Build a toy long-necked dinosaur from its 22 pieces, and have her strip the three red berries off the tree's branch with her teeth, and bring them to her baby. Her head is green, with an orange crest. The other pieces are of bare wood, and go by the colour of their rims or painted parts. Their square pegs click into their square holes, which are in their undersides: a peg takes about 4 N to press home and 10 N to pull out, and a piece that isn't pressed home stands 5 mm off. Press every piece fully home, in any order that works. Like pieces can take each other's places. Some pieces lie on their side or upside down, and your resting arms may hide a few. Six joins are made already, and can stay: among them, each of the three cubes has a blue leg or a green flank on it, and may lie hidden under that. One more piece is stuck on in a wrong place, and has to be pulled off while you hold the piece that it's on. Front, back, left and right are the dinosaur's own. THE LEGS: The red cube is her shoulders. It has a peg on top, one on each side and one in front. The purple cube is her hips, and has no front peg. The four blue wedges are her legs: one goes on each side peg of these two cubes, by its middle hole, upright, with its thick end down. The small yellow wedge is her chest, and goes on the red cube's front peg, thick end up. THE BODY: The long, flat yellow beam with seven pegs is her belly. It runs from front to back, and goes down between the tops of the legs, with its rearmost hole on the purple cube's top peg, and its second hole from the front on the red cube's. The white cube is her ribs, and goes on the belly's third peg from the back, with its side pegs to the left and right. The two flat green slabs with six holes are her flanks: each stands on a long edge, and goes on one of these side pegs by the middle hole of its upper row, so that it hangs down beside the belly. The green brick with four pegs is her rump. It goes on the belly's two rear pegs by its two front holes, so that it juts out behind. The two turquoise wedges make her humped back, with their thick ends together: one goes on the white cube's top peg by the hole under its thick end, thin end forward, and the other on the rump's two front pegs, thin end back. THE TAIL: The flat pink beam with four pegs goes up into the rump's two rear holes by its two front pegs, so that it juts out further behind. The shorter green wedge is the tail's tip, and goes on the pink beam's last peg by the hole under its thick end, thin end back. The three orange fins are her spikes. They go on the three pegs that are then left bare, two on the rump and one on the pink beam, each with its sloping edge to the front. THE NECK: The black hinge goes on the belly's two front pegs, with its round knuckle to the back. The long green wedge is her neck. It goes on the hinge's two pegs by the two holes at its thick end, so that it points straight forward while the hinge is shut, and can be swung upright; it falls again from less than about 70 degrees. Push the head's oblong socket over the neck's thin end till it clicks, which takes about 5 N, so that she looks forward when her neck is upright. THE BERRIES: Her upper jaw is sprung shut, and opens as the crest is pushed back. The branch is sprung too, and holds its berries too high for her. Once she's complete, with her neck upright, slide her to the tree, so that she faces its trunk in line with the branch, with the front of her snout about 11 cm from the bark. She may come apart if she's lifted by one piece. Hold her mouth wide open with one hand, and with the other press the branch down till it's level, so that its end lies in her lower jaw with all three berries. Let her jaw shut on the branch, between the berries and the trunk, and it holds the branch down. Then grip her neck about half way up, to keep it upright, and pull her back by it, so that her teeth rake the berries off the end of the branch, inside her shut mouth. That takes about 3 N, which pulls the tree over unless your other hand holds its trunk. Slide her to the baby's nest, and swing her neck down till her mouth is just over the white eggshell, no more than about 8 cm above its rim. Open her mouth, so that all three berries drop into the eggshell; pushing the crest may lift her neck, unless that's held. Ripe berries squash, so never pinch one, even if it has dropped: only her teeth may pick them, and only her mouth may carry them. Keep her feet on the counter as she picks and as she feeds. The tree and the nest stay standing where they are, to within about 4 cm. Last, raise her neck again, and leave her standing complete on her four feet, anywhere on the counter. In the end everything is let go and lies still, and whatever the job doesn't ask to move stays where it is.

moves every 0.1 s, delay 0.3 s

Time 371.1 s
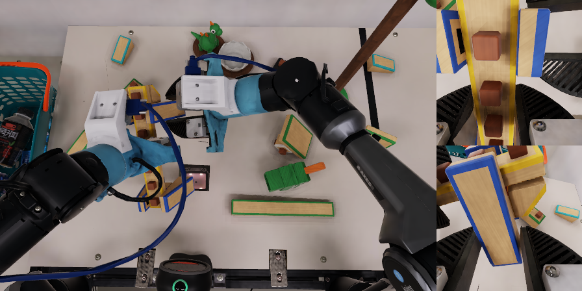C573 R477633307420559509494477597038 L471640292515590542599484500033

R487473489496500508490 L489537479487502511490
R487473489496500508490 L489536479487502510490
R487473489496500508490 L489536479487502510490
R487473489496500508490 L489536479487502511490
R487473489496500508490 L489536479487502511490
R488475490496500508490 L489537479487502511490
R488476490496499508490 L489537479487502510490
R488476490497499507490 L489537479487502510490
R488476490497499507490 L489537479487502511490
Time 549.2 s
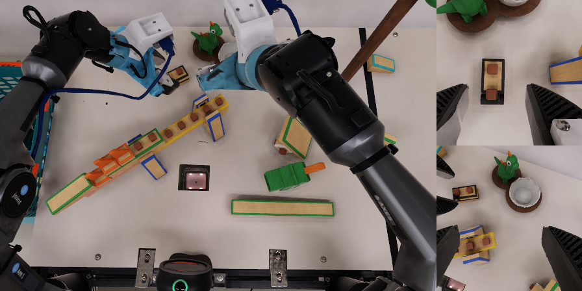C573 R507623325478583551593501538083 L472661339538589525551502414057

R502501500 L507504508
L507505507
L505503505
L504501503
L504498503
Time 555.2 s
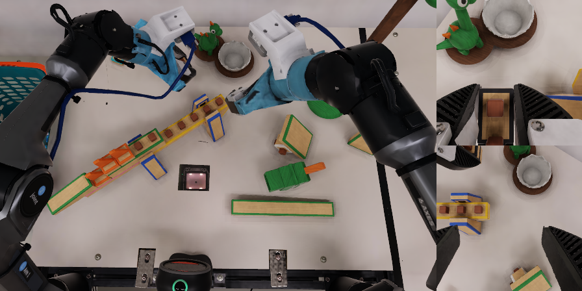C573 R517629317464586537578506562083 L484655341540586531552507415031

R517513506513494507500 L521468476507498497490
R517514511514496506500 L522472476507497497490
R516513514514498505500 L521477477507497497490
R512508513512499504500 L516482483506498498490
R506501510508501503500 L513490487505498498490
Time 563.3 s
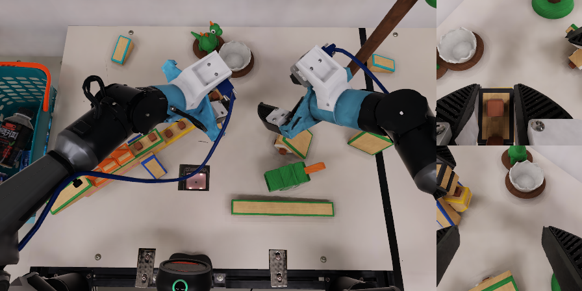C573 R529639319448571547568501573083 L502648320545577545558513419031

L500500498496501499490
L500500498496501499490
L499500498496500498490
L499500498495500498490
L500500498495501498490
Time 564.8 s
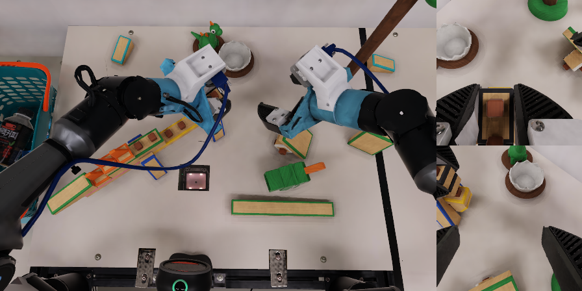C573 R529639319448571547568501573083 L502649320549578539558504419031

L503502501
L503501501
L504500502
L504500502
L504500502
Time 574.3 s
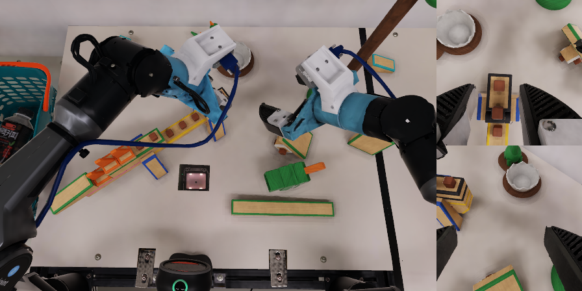C573 R532635316453571553575501566088 L501639319537587533565501424042

R534501479500525499500 L517479489499483485500
R533504478500525499500 L517485489500483484500
R533507479500525499500 L518496487499485483500
R534509479501525499500 L519503485499486482500
R535512481501524499500 L521511483498488481500
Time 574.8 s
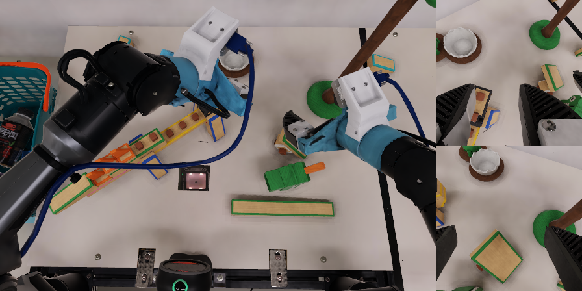C573 R547633306477572565595502531088 L509627315543580543582485445042

R534513482501524499500 L523516481498489480500
R533515485501523499500 L524521481497491480500
R533517485501522499500 L524524481497492480500
R525515489500516499500 L519517486498495485500
R524515491499514498500 L519518486497496486500
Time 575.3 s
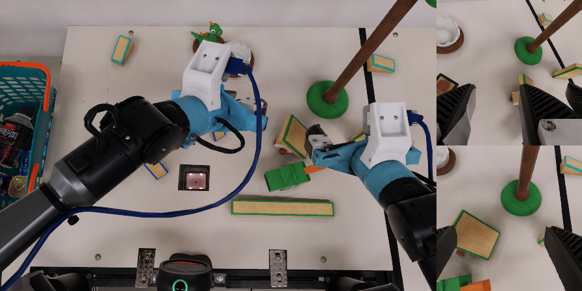C573 R559637298499572570600502500088 L516633308552571547585464461042

R523516493499514498500 L520521486496496485500
R524517492499514498500 L520525486496497486500
R517514494499510498500 L514522490497498491500
R515514496498508498500 L512519492498497494500
R509511498498504498500 L507511496500498496500
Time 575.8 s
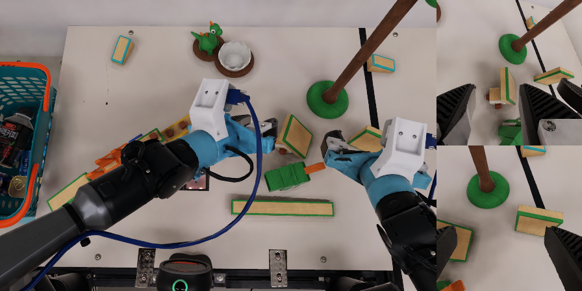C573 R570643294517571568596503473088 L524643301562562548578445471042

R506510498498501498500 L504507498500501496500
R508511498498502498500 L505510498499502496500
R510512498498504498500 L507513496499502495500
R510512500498504498500 L509516494498502495500
R509511500498504498500 L508515493498502496500
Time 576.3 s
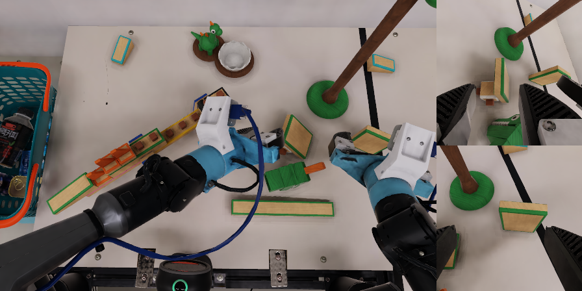C573 R573644294521571567595503468088 L527646300564560549576440474042

R508511500498503498500 L507512494499502496500
R507510499498502498500 L507510494499501496500
R507511499498502498500 L507510494499501497500
R506510499498502498500 L507511493499501497500
R505510499 L506510494
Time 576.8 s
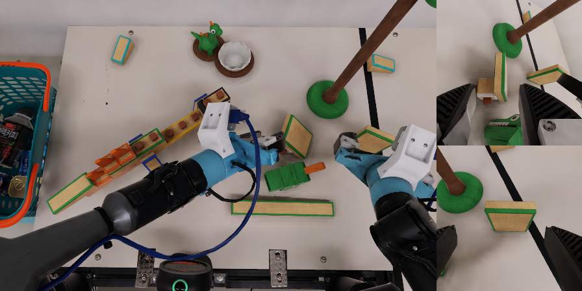C573 R577646294526571565592503461088 L529650299567557547572435475042

R503508500 L504508495
R502507500 L503505496
R501507500 L502504497
R500506500 L502504497
R500506500498498498500 L502504497
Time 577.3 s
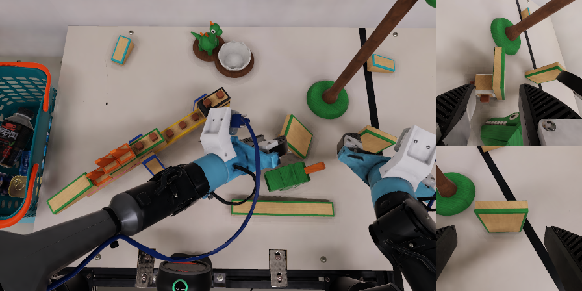C573 R579648293528571564591502458088 L530652298569556547570433477042

R500507500498498498500 L502504497
R500507500498498498500 L502504497
R500506500498499498500 L502504497
R500506500 L502504497
R499506499498498498500 L502504497
R500506499498498498500 L501503497
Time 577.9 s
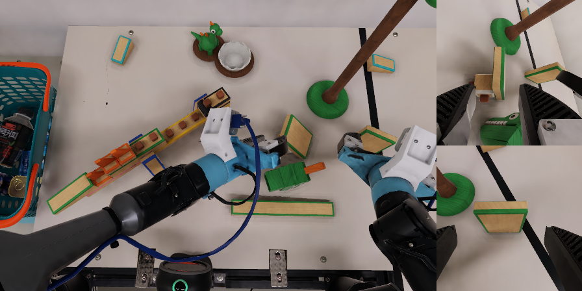C573 R579648294528571564590502457088 L530652298569555547570433477042

R500506499498498498500 L500503497
R500506499498498498500 L500503497
R499506499498498498500 L501502498
R499506500498498498500 L501501498
R499505500498498498500 L501501498
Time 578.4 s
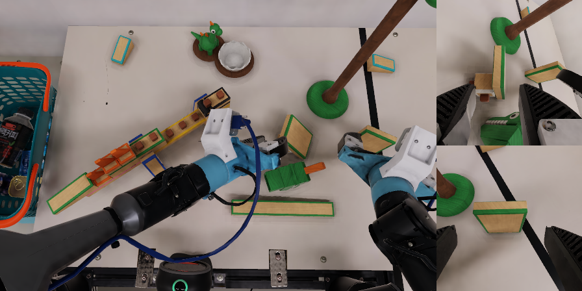C573 R579648293529571564590502457088 L530653298569556546570433476042

R499504500 L501501498
R499504500 L501501498
R499504500 L501501498
R499504500 L501501498
R499504500 L501501499
R499504500 L501501499
R500503500
R500502500
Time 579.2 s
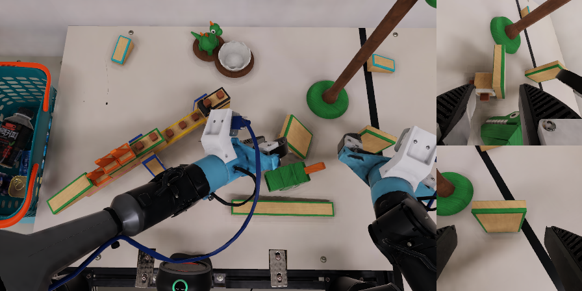C573 R579648293529572564590501457088 L531652297569555546570433476042

L501502499
L500501499
hold
hold
R502507506 L506506503
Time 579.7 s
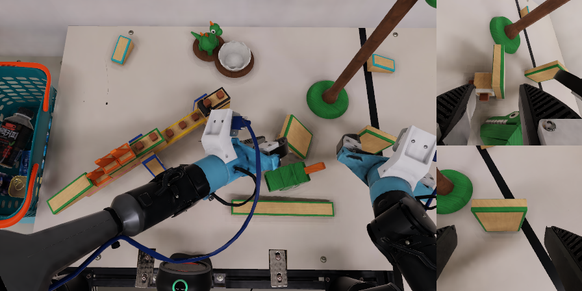C573 R579649293529572563591501458088 L531652297569555546570433476042

R503512510 L511509507
R504514512 L514509509
R504512511 L514505509
R504507508 L511500507
R504505506 L510499506
R504505505 L509499506
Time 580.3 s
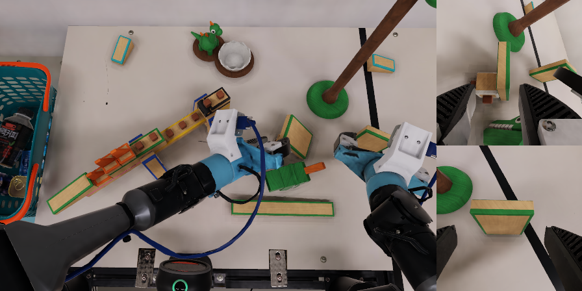C573 R580654297528572563592499460088 L534657299569557546571434476042

R505506505 L509500506
R505506505 L509500506
R505506505 L509500506
R504504504 L508499506
R503502502 L506497504
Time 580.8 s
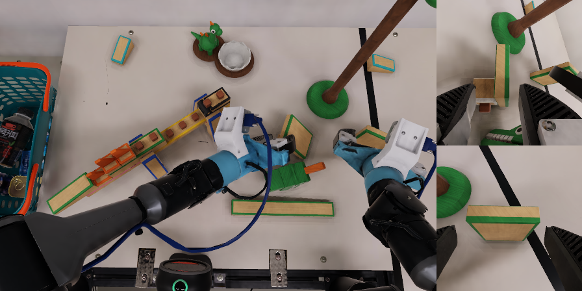C573 R581656299528572563592499460088 L537659301569557546571434476042

R503501501 L504496503
R502500500501502500460 L503495502501500499460
R502500500501502500460 L503495502501500499460
R502500499501502500460 L503496502501500499472
R502500499500501500460 L500500502500500500485
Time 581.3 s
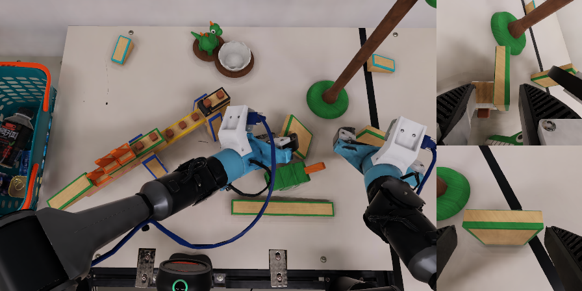C573 R581657300528572564592500460074 L538660302569557546571434476028

R502500499500501500460 L500499502500500500485
R501500499500501500460 L500499502500500500485
L500499502
L500499502
L500499502
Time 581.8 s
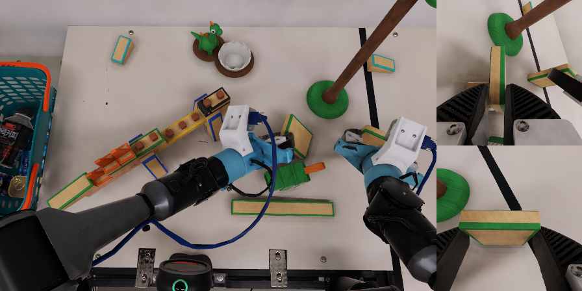C573 R581657301528571564592500460063 L538659302569555546570433475015

L500499502
L500499502
L500499502
L500499502
L500499502
L500499502
L500499502
L500499502
hold
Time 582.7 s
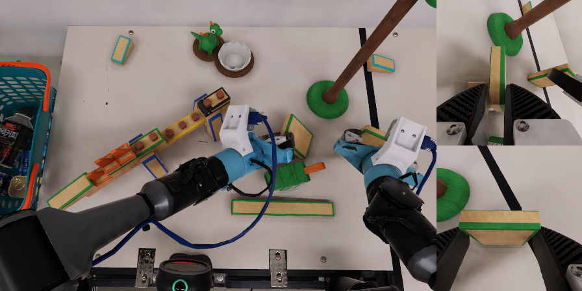C573 R581657300528571564592500460063 L539659302570555546570433475015

hold
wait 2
R501487500 L499488500
R500475500 L499477500
R485473503503496505490 L489469504497496499490
R469474507507491509490 L480462510495492497490
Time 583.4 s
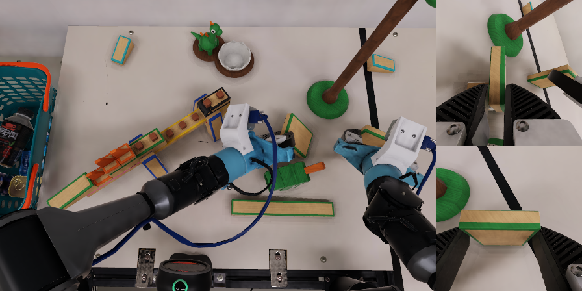C573 R581657300529572563591500459063 L539659302569556546570433475015

R465479509508490509490 L480466510494491497490
R459480510509488510490 L475470512493489497490
R455480510510488512490 L471472512493487497490
R465483509509490509490 L479479507495491498490
R479486508507493505490 L489486503498495498490
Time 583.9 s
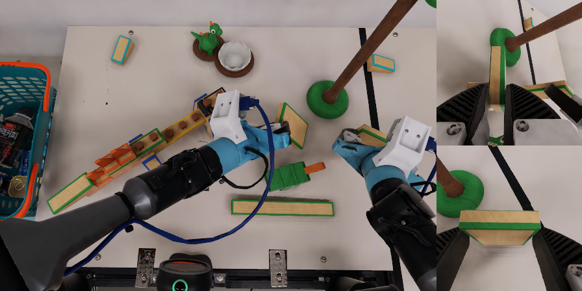C573 R572651299518573567592511463063 L531647306564559549572431489015

R489490506505495501490 L497491500
R493491505504496501490 L500494499
R494491505504497501490 L500494499
R494490506504497501490 L500493499
R493490506504497501490 L500493499
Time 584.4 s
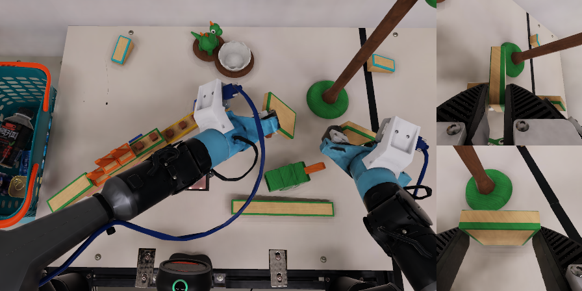C573 R567650300511571569593517468063 L527644308561560551572430496015

R494490506504497500490 L500494499
R495490506504497501490 L500494499
R495490506504497501490 L500493499
R495490506504497500490 L500493499
R495490506505497500490 L500494499
